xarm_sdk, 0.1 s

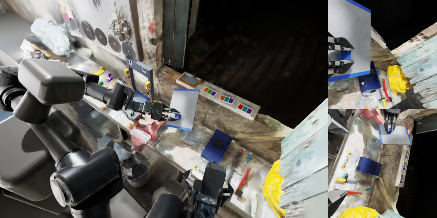R 259 -442 234, 78 27 -57, 35 -93 4, 107. L 445 -173 144, 54 -82 -20, -76 -38 -52, 20. Camera 12 -461 824, 48 41 -77, 65 -76 0
right.set_servo_cartesian([259.1, -442.4, 234.4, 176.3, -55.2, 23.7])
right.set_gripper_position(850)
left.set_servo_cartesian([445.2, -172.5, 144.4, -110.5, -56.1, -129.3])
left.set_gripper_position(160)

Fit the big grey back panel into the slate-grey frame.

left.set_servo_cartesian([399.9, -129.8, 190.1, -83.8, -55.2, -148.9])
left.set_gripper_position(34)
